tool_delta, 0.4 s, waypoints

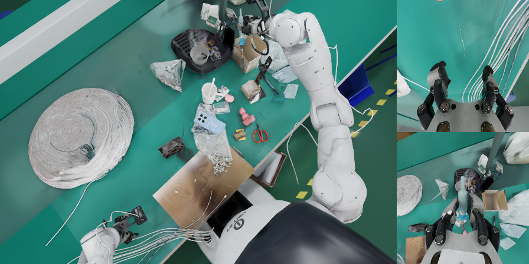R 167 663 589, -53 59 61, 82 18 54, 20. L -302 972 -194, 12 99 8, 55 0 -84, 79. Camera 1063, 0 97 24, 100 0 0

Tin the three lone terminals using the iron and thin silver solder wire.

R531550509482497495480 L505500468501500500529
